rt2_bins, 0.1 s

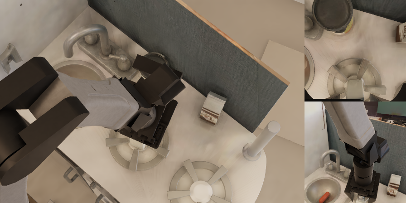R 283 -57 57, 26 7 -96, 26 -97 0, 56. Camera 96 -246 1054, 25 20 -95, 63 -78 0

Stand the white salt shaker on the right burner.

0 128 128 128 128 128 128 190
